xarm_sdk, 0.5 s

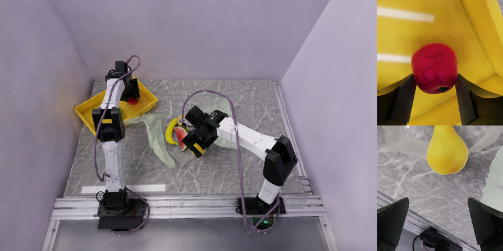R 235 -46 123, 15 16 -98, 74 -67 0, 86. L 561 324 60, 44 -2 -90, 15 -98 9, 57. Camera -145 56 970, 51 -4 -86, -2 -100 4
right.set_servo_cartesian([234.7, -46.4, 122.9, -179.9, -12.7, 47.7])
right.set_gripper_position(850)
left.set_servo_cartesian([561.2, 324.4, 60.4, 174.0, -25.3, 11.5])
left.set_gripper_position(557)

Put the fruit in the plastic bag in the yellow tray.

right.set_servo_cartesian([239.1, -46.1, 119.8, -179.7, -12.4, 49.4])
left.set_servo_cartesian([566.0, 331.3, 51.4, 174.5, -26.2, 10.8])
left.set_gripper_position(745)
